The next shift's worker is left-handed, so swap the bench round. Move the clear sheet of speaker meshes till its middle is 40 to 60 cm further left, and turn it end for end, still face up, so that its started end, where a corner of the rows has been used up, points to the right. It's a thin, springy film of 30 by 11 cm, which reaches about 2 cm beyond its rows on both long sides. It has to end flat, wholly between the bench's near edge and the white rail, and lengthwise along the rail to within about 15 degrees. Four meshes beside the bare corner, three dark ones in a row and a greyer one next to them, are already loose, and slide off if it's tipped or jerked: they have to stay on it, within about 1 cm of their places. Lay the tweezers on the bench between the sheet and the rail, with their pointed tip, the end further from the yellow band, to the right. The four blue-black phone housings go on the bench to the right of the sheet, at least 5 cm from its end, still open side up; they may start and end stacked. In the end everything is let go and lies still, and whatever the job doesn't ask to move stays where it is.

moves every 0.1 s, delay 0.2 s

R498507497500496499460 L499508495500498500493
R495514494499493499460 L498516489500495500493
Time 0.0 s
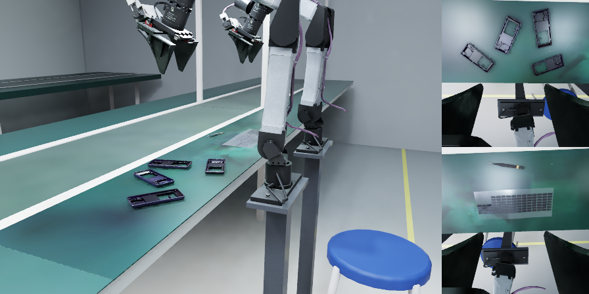C515 R521513619457588520542500591087 L467514492459589519539498592087

R490527487499483497460 L496530477500488500500
R486534480499473497469 L497538467500482502500
R486538474499464497476 L498545460499475502500
R485538473500459497492 L498550458499470501500
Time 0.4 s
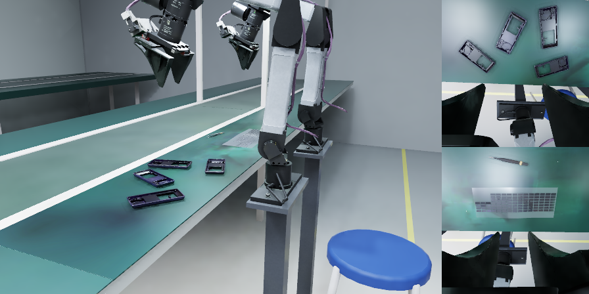C515 R520519619460590516537500593040 L465522489461591517535498594081

R485536473501455497500 L497552456499466500500
R484536475501453497500 L497553455499464499500
R483539477501452496500 L497553455499464500500
R482543478502451495500 L497553455499465500500
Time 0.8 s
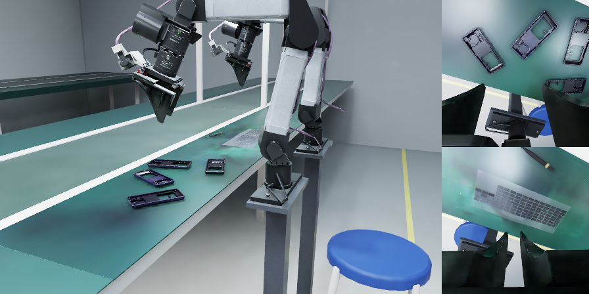C515 R516534611466594500501500600017 L464541477459591505508498600081

R482544478503451495500 L498556460499468499500
R483543478504451495500 L498559465499472498500
R483545478504452496500 L501553476500481498500
R483548479505453496500 L502545484500488498500
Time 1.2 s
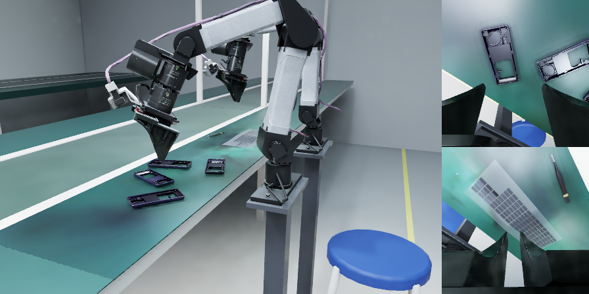C515 R511550603479597486449501586017 L462563462460591488470499595081

R485551483506458497500 L501530491499493500500
R488552486506461497500 L500521494499496500500
R493547491504474498500 L500510495499497500500
R496542495503485499500 L499504495
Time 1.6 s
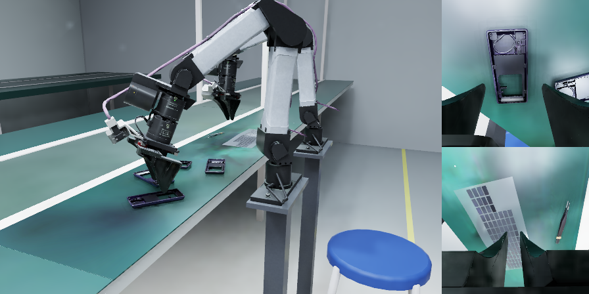C515 R506567595491598483416502554017 L462578458464592485459499591081

R499531498501493500500 L498501495499497501500
R501522499501496499500 L498500495499497501500
R500512499 L498500495499497501500
R498506499 L498500495
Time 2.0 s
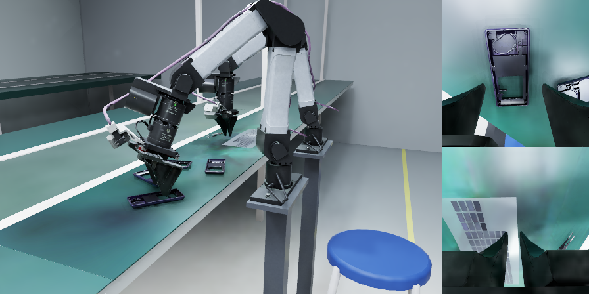C515 R505580594494599484409501540017 L462580458464592485459499591081

R498503498 L499500496
R498502498 L499500498
R498502498
R498502498
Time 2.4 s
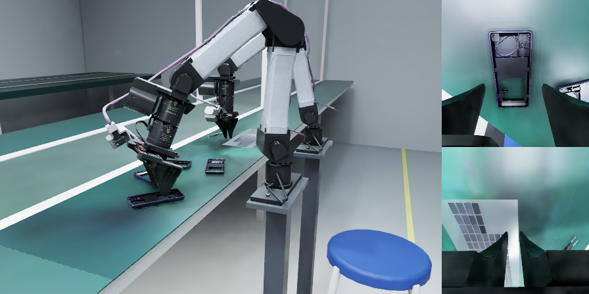C515 R505582594495599485408502540017 L462580457464592483457500590081

R499502498
R499502499
hold
hold
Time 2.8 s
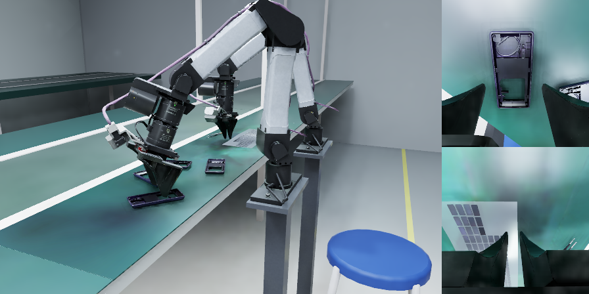C515 R505582594495599485408501539017 L462580457464592483457500590081

hold
hold
R503500500500501500500 L499507498
R505501501500502500500 L497513497
R505504501 L501516498
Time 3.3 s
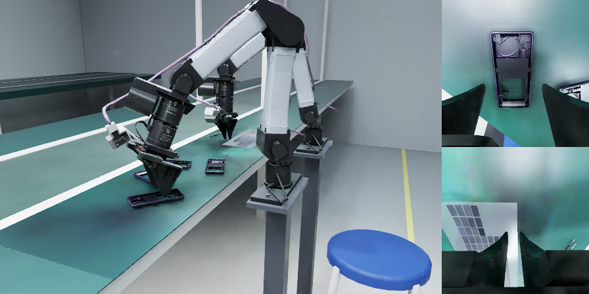C515 R505582594495599485408501538017 L462580456463591482457500590081

R502505501 L504515500
R500504502 L503508500
R500504502 L502504500
R501502502 L501502500
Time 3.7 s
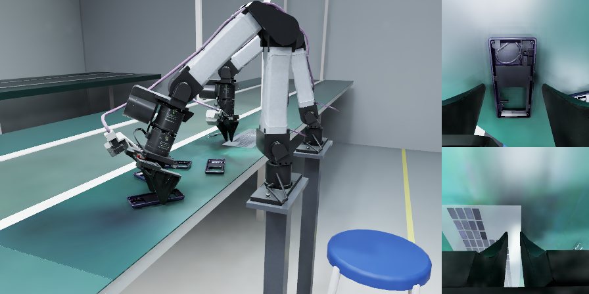C515 R506585593495599485408502538017 L461584456463591482456500590081

R502502501 L501502500
R501501501 L502502501
R501501501 L502501501
R501501501
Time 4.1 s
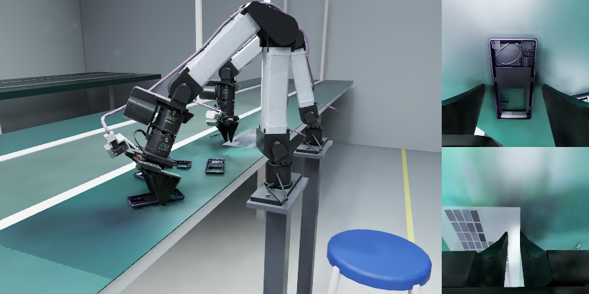C515 R506585594495599485408501538017 L461585456464591482456500590081

R501501501
R501501501
R501501501
hold
hold
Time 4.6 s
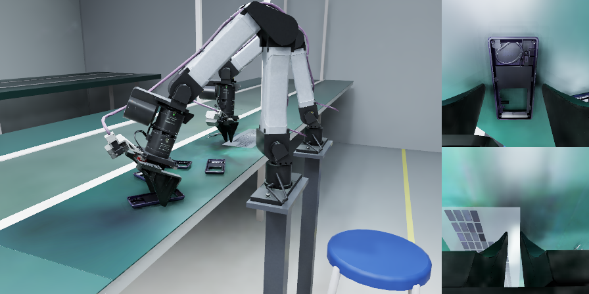C515 R506585594495599485408501539017 L461585456464592482456500590081

hold
R501501500499500500494
R501501500499500500494
R501501500499500500486
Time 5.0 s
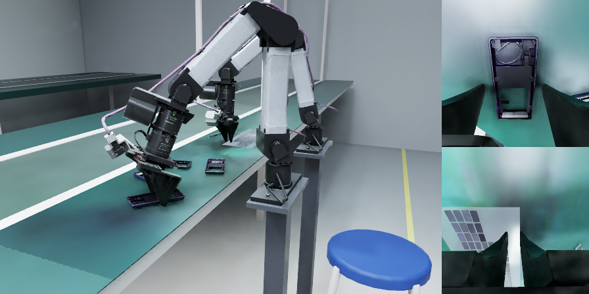C515 R506585594495599485408501539016 L461585456464592482456500590081

R501501500499500500488
R503496499499500499493 L500500500500499500460
R502491499499500499493 L500500500500499500460
R497491499499503500493 L500498500500499500460
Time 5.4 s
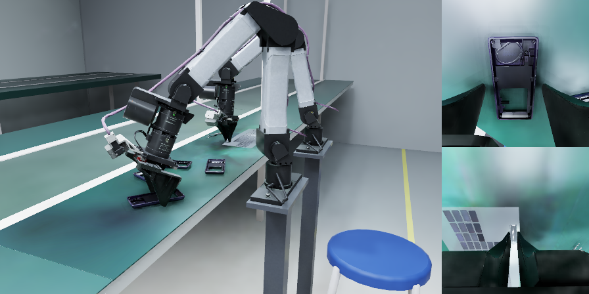C515 R505585594494599485408500539009 L461585456464592482456500590072

R492491500499507501493 L500497500500499500460
R483491500500514502493 L500484500500500500460
R476491501500520503493 L499470500500500501460
R469491501500528503493 L494460499
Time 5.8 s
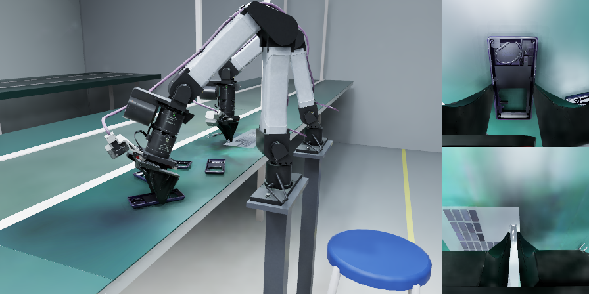C515 R506585593496599485410503543009 L462585456465592482456500590054

R466491501501534503493 L483454497499499507490
R463490501501540503493 L483458508498502508490
R463491501502543503493 L488466520499504508490
R465491501502545503493 L495475546499509507490
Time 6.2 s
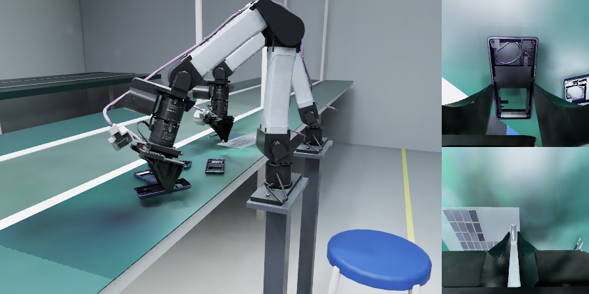C515 R501585594494599486421504562009 L466579456470594484456502590054

R468491501502546503493 L498480564499512507490
R473491502502546503493 L504486576499514505490
R476491503503547503493 L511492577500512503490
R482491505503547503493 L515495576499511502490
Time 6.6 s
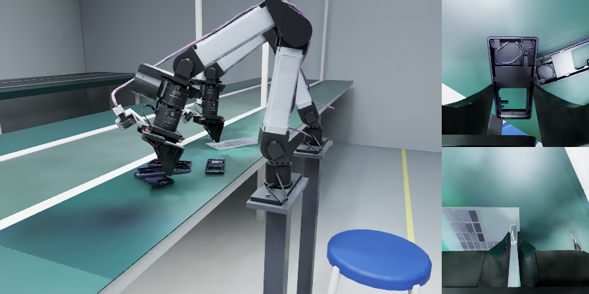C515 R493585593489599491459504591009 L465572473464592489471500596054

R486491506503548503493 L514495576500510503490
R492492509504548503493 L511495577500510504490
R497492511504548503493 L507493579500510504490
R507492514504547502493 L504490582501510505490
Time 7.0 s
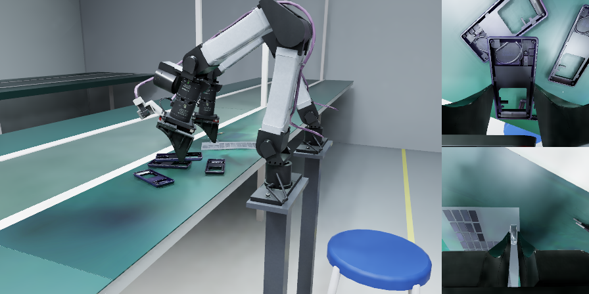C515 R491585593487599497503503600009 L472573500463593497493501600054

R517492516503547502493 L504489584501510505490
R529492521504547501493 L505490584501511505490
R534492522504546501493 L506491585502511504490
R538491521504543501493 L506491586502512504490
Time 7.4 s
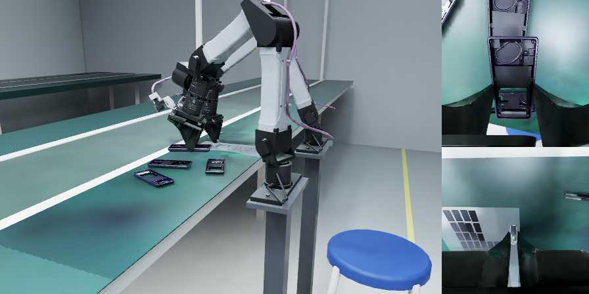C515 R492585594487599503540502591009 L476573524463593502510502600054

R539491520505540502493 L507491587502513504490
R542491519505538502493 L507503582502513504490
R543491518505536502493 L508515576502512504490
R544491516505535502493 L505520557501509503490
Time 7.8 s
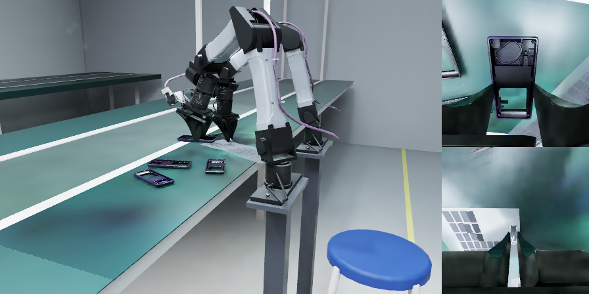C515 R506585598493599508576500566009 L480573551464593509527502596054

R543491513505534503493 L502517544502507503490
R543491508506534503493 L498512528503504504490
R542492505506535502493 L496510520503502504490
R540492501505535502493 L498507513502501503490
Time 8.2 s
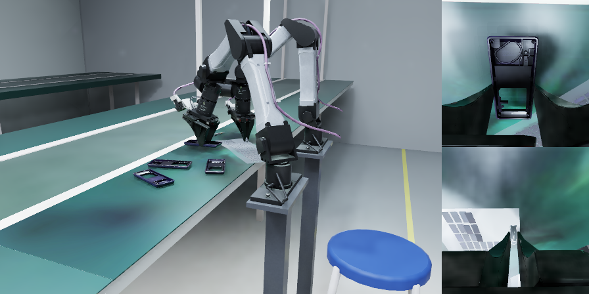C515 R524585601499599511595498530009 L483582570465593512538502592054

R538492498505535502493 L499507508
R532492496505532502493 L500505507
R526493495506530502493 L500504505
R518493496506526503493 L501504504
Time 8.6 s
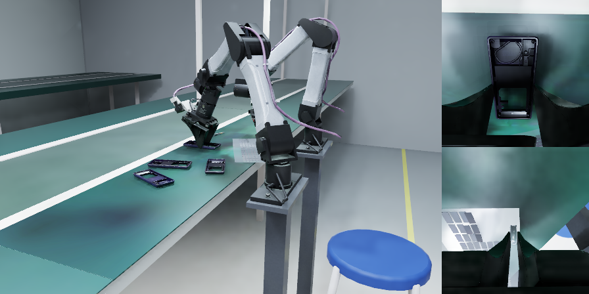C515 R539585599504599512600496497009 L482584573464592515539500592054

R514494497506523503493 L501504504
R509494499505519502493 L501504504
R507494499505516502493 L501504504
R503494502505511502493 L501503503
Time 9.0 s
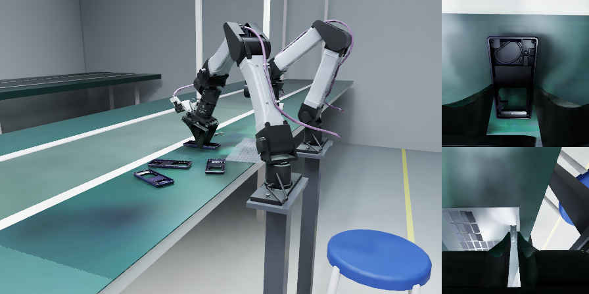C515 R546585595507599512596497472009 L482584573464592516539500592054

R501494504505506502493 L499501502
R499494505504502501515 L498499502
R500494505504501501515 L498498502
R500494505504500501512 L499498502
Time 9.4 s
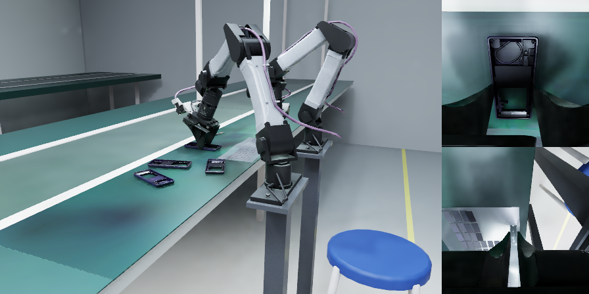C515 R548584594508599512592497461009 L482585574463592515540501592054

R499494505504500501500 L499498502
R498495505504500501500 L499498502
R498496503 L499498502
R498497503 L499498502
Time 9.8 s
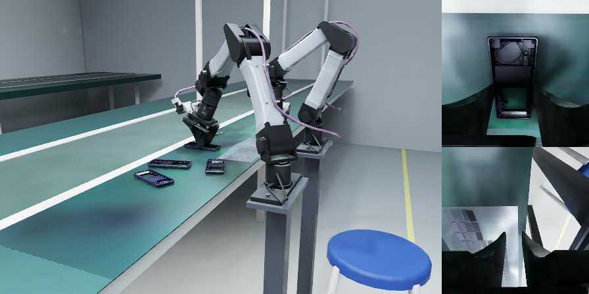C515 R548584595508599513592498461022 L482585574463592515540501592054

R497497502 L499498502
R497498501 L499498502
R497498501 L499498502
R497498501 L499499502
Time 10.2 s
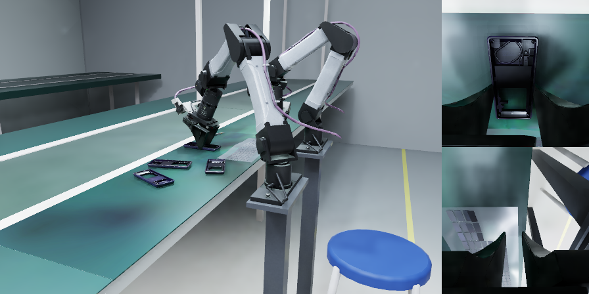C515 R548584595508598515592498461022 L482585574463592515540501592054

R497498501
R497498501
R498498501
R498498501
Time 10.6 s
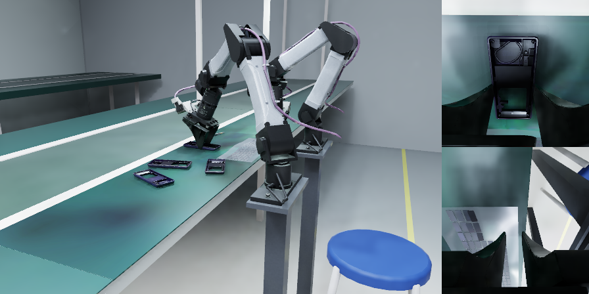C515 R548584595508598515592498461022 L482585574463592515540501592054

hold
hold
hold
hold
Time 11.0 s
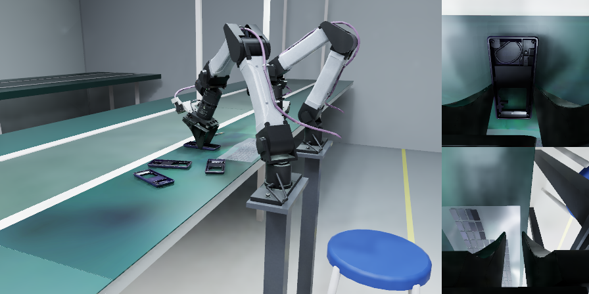C515 R548583596508598516592499461022 L482585574463592515540501592054

R500486500 L501497500500500500516
R500472500 L501495500500500500516
R496467502 L499481502500500500513
R495471502501500503500 L499468503
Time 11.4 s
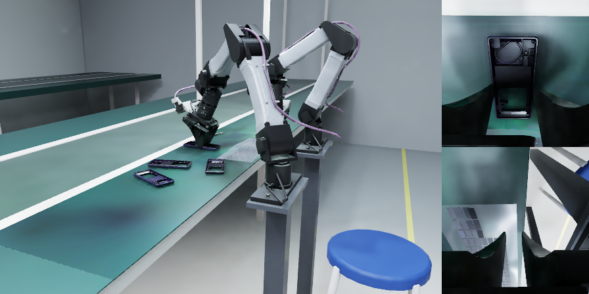C515 R549580595510598515592497461022 L482584575463591515540501592061

R494481496500493502500 L499463504
R491488491500487501500 L499465503
R485494480500473500500 L497475489501502500500
R480498471500462500500 L493481478502503501500
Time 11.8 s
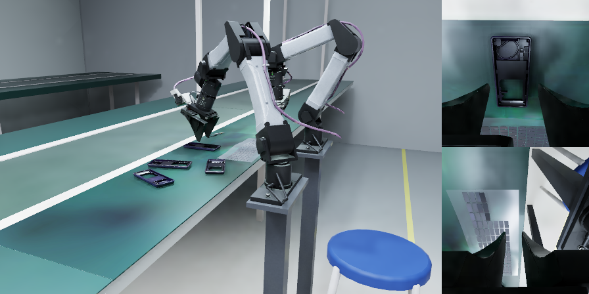C515 R547571595507598516593499463022 L481577576463592514540502592068

R478501466500455499500 L487484454502507500500
R476502465501452498500 L480485432501510500500
R475502465501451499500 L477488419500513499512
R475502466502450499500 L479491417500516499512
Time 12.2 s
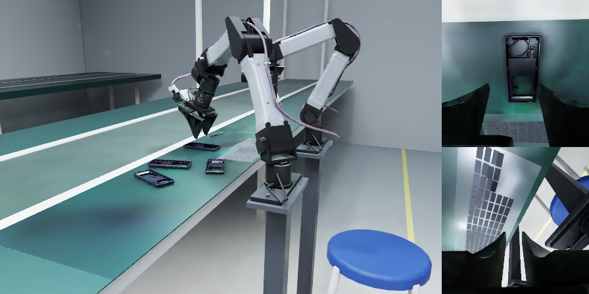C515 R541570585500598518600500503022 L478574569463591516542501591068

R476502466502449499540 L483495418499518498507
R475503465502448499540 L486497419499520498500
R475503465502447499540 L486498421500521498500
R476503465502447499519 L486498422501521498500
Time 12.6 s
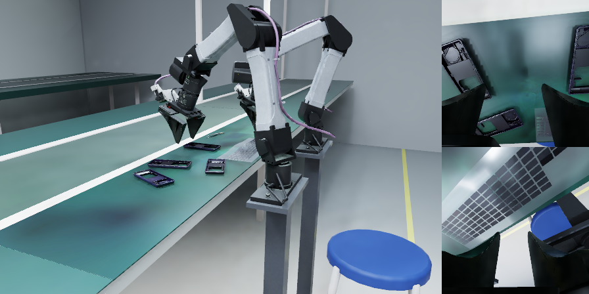C515 R532570572489598516584501554051 L468571541464591519549502587079

R477503464501446499511 L486499424502522499500
R477503463501445498500 L487499426502523499500
R477503462501445498500 L491502434502523499500
R476504461500444499500 L494505442503523499500
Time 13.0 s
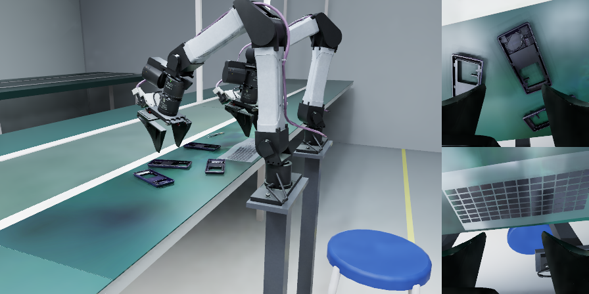C515 R523569560480598510544500590080 L458571513467592522559502581079

R476504461500444499500 L499511460503520500500
R476504461499443499500 L502517473503517500500
R476505460499443499500 L507524490503513498500
R476505459499442499500 L511528498503509496500
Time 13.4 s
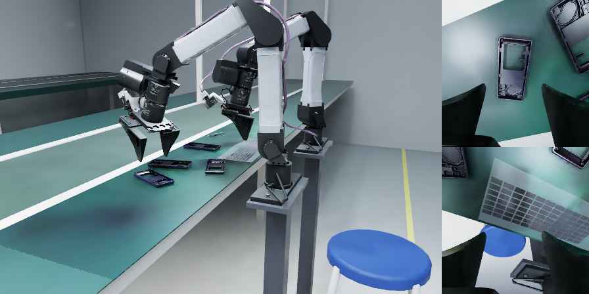C515 R515569548478597500491498600080 L452571493469592526570503572079

R476506458498442499500 L514524502503505496500
R477506458498442499500 L514519502504503496500
R479506459498442499500 L514514502504502496500
R479507459498441498500 L514511502503501496500
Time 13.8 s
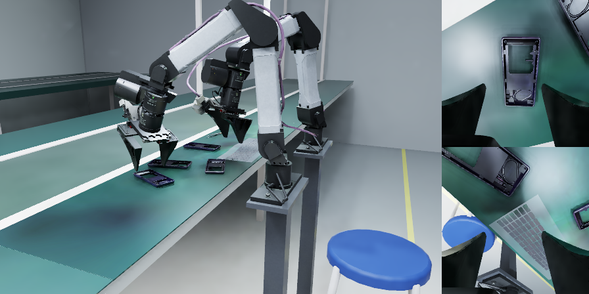C515 R506569535480597488440498580080 L451577491471591528575504566079

R480510461497445498500 L514510502503501496500
R481513463497449498500 L513509502503501496500
R487520471497459498500 L513508502503501496500
R492525476497468498500 L513508502503501496500
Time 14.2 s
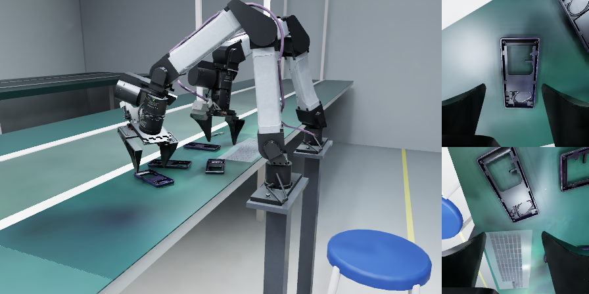C515 R498569524490598480407498537080 L451578491471591529575503566079

R498528485497479498500 L510506501503501497500
R501528490497487497500 L506503501
R503525493497493497500 L503500500
R508526497499495495500
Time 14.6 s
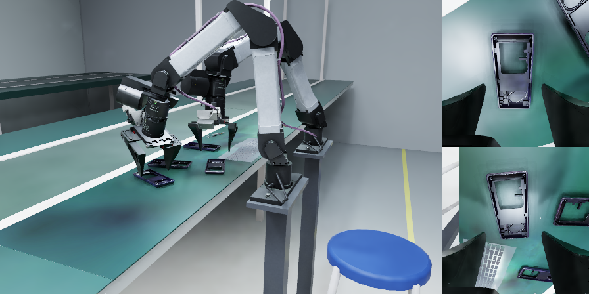C515 R494574518495597477400497509080 L454580491474592531576500565079

R511525500500497494500
R512524501500497493500
R511522500500498493500
R511521500500498493500
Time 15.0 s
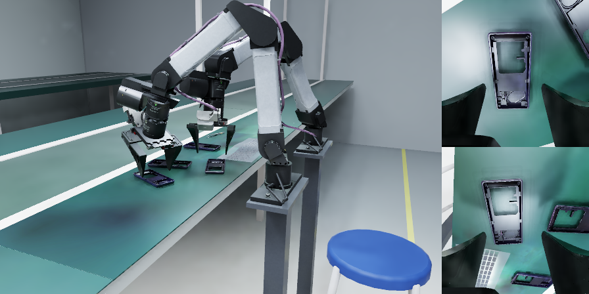C515 R493575517494597476400495506080 L455580491475591532576498565079

R511521500500498494500
R511520500500498494500
R510516500500498495500
R506510500500499496500
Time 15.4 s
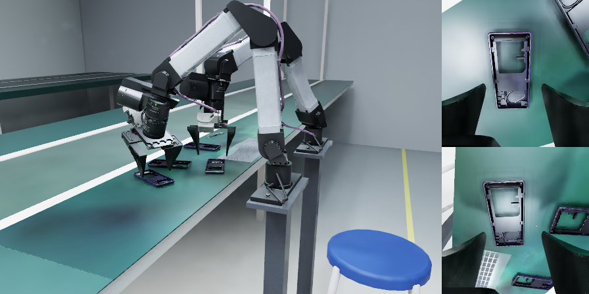C515 R494577517496597476400497505080 L455580491475591532576498565079

R502504499
hold
hold
hold
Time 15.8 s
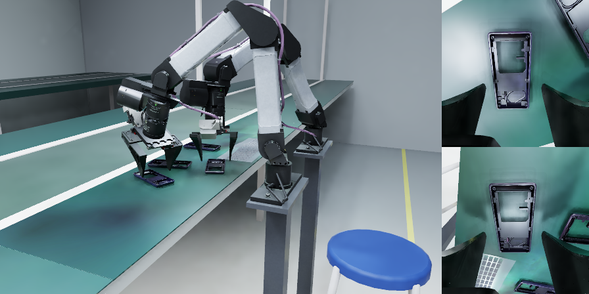C515 R496580517500597476400501504080 L455580491475591532576498565079

hold
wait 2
R500506500 L498507501
R500513501 L496514501
R501516502 L497516501
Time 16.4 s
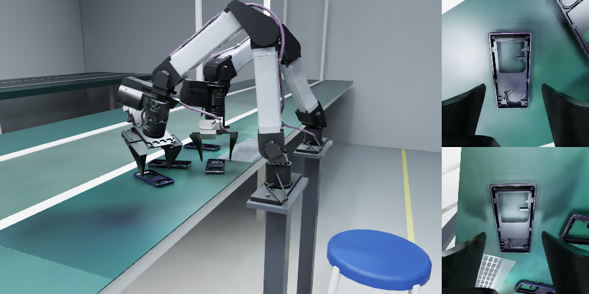C515 R496580517500597475400501504080 L455580491474591532576499565079

R504516503 L500519501
R503510503 L503518500499499496500
R502505502 L503515500499499496500
R501502502 L502512500499499497500
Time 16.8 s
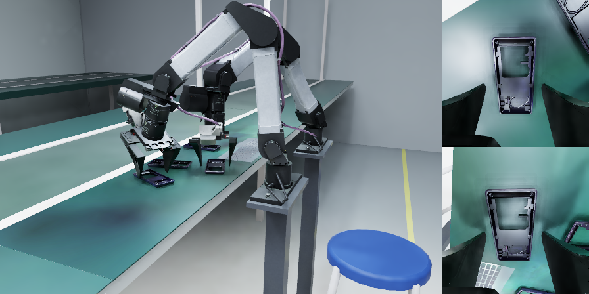C515 R495584516500597475400501504080 L453581492471590532576501565079

R501502502 L501511500499499497500
R501502502 L502511501499500497500
R501502502 L502510500499500497500
L501508500
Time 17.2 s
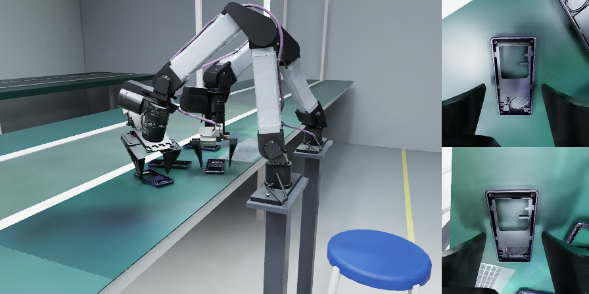C515 R495585517500597475400501504080 L453583492472590532576501565079

L500504501
L500502500
hold
hold
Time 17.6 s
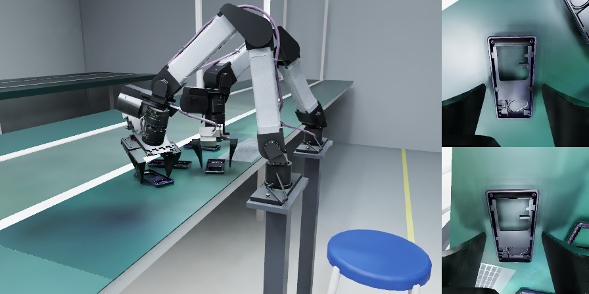C515 R496585517500597475400501504080 L454585491474591532576499565079

hold
R500501501500500500460
R501501501500500500460
R503499501500500499460 L500500500500499500460
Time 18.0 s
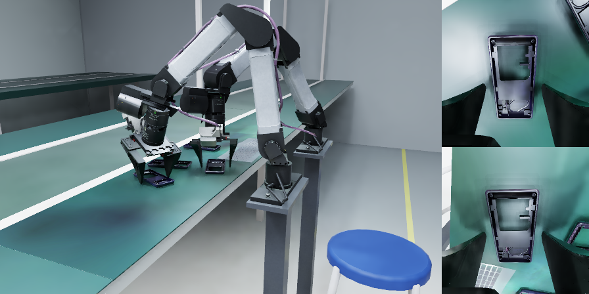C515 R495585517500597475400501504072 L454585491474591532576499565079

R504497501500500499460 L500500500500499500460
R503484501500500499460 L500498500500500500460
R503471501500500499460 L500497500500500500460
R500461499 L500484501500500500460
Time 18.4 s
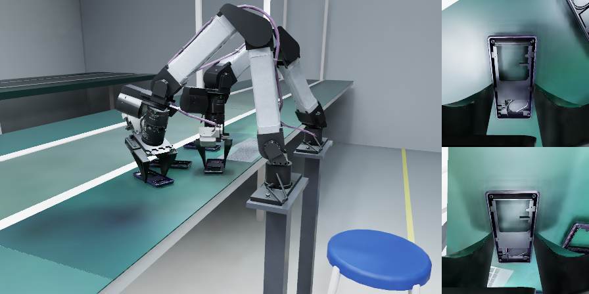C515 R495585517499597476400500503054 L454585491474591531576499565054

R492453493497501504490 L500471501500500500460
R486452499494502508490 L496461501
R488456511494503508490 L489454502501500506490
R495462535495506507490 L487455513501499508490
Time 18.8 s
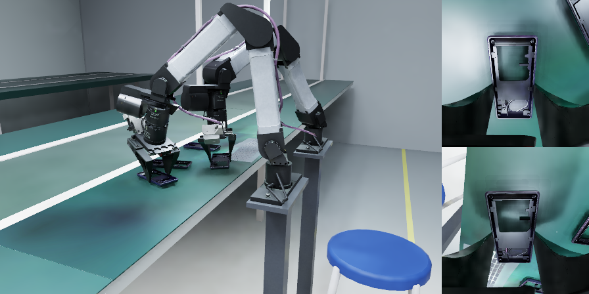C515 R499581519506598480400507503054 L457584491480593530575495566054

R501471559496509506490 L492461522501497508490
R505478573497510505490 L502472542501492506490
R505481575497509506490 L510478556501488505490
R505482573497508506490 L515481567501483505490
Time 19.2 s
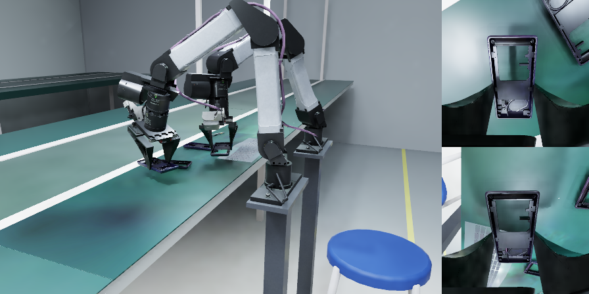C515 R500576533503598479401506511055 L457576495478593530575497566054

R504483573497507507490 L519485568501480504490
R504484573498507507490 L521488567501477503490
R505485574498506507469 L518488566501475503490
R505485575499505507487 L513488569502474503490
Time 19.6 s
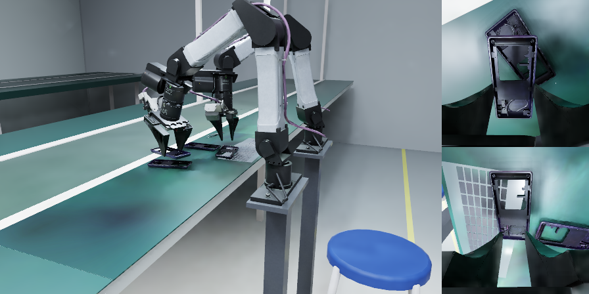C515 R504574560501597478403506525023 L464574518474593527570499571054

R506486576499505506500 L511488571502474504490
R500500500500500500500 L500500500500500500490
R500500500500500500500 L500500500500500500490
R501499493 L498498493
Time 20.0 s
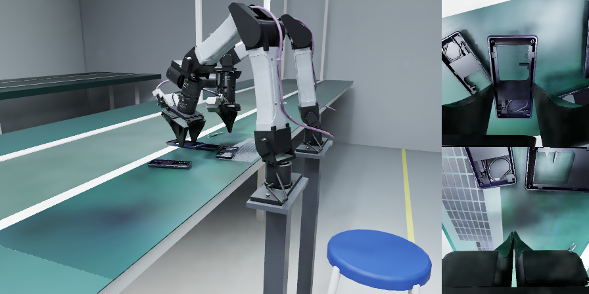C515 R507574584496597477407505537000 L472574540471593522558499581054

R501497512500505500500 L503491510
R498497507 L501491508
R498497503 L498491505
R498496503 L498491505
